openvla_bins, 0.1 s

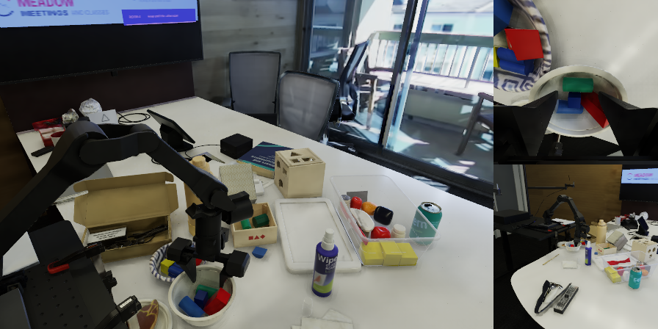R -93 278 721, -5 94 35, 96 15 -25, 66. Camera 638, -1 -89 -46

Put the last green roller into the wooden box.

128 133 130 128 128 128 196
